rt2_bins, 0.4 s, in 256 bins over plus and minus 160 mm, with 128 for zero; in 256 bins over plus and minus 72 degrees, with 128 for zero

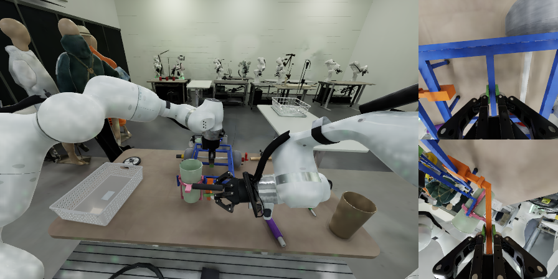R 287 -7 157, 17 94 -31, -86 -1 -51, 15. L 562 -10 67, 0 0 -100, 100 -1 0, 15. Camera -102 -27 571, 88 4 -47, 6 -100 1

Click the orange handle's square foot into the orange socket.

0 137 128 128 128 128 128 255 128 128 128 128 128 128 255
